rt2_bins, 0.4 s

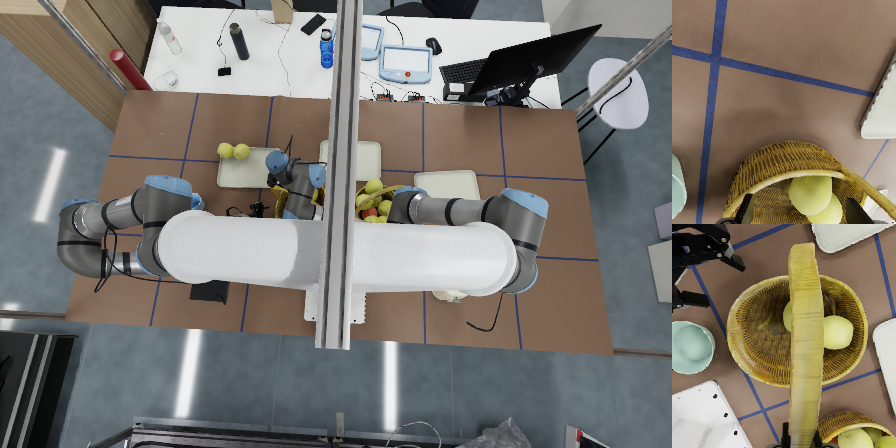R 326 132 263, -6 -25 -97, 93 -36 4, 21. L 285 303 126, 42 -37 -82, 90 25 35, 87. Camera -171 -12 1587, 29 2 -96, 5 -100 0

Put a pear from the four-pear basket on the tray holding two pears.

0 128 128 128 128 128 128 254 169 79 115 134 132 162 0
